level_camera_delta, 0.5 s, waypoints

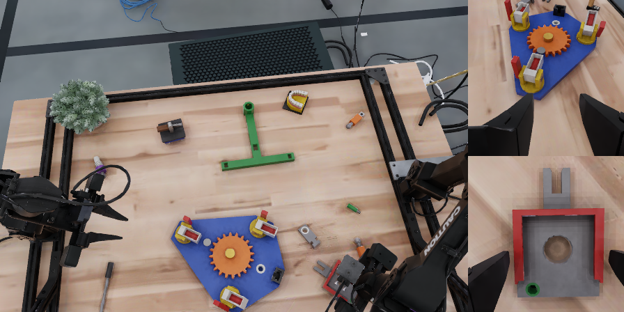R 245 850 69, -21 96 16, 59 -1 81, 79. L -248 722 166, 80 59 -12, -14 -1 -99, 33. Camera 884, -1 91 41, 100 2 0

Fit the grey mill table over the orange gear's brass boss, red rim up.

R497516502500500500501 L500500500500500500501
